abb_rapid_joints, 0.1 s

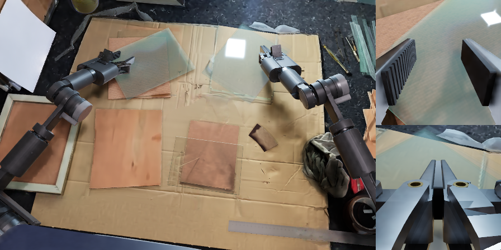R joints -51 73 53 -70 21 38 14, 790 -186 61, 81 25 -53, 30 -95 0, 0. L joints -103 -87 119 -90 4 46 -16, 721 259 27, 78 -25 -57, -30 -95 0, 44. Camera 49 -49 975, 43 6 -90, 14 -99 0
T_ROB_R: MoveAbsJ [-51.4,73.3,53.4,-69.6,21.4,37.6,14.3], vmax, fine, tool0;
T_ROB_R: g_MoveTo 0.0;
T_ROB_L: MoveAbsJ [-102.8,-86.8,118.8,-90.4,4.1,45.8,-15.8], vmax, fine, tool0;
T_ROB_L: g_MoveTo 44.4;

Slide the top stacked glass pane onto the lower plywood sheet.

T_ROB_L: MoveAbsJ [-102.6,-86.7,118.7,-90.8,4.2,46.3,-15.9], vmax, fine, tool0;
T_ROB_L: g_MoveTo 46.5;
